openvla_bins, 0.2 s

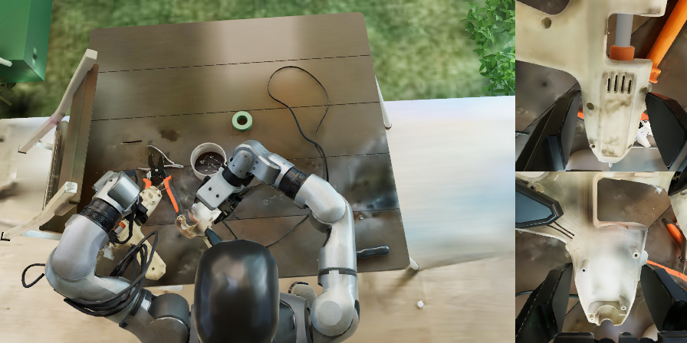R -110 86 894, -55 69 48, -73 -67 13, 54. L -277 93 907, -7 36 93, -77 -61 18, 52. Camera 976, -1 -31 -95

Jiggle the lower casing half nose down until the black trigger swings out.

129 125 126 109 117 146 41 128 128 128 128 128 128 35
